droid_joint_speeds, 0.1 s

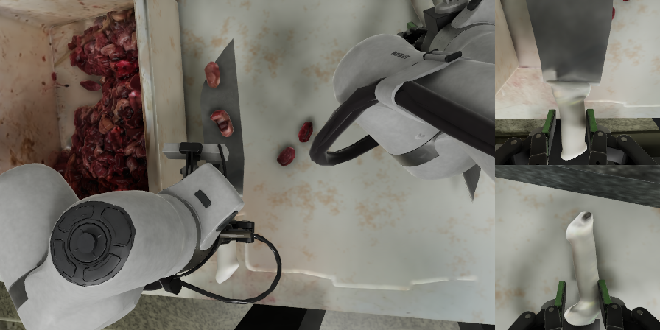R joints -3 61 28 -109 52 200 -61, 617 -74 33, 40 20 -90, 28 -96 -8, 42. L joints -89 -57 100 -156 75 118 -55, 313 219 173, -16 1 -99, 0 -100 -1, 41. Camera 453 -14 841, -6 28 -96, -2 -96 -28

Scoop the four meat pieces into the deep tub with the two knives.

[0.47, -0.07, -0.52, 0.06, 0.02, -0.33, 0.33, 0.97, 0.35, 0.00, -0.19, 0.10, -0.16, -0.17, 0.39, 0.99]
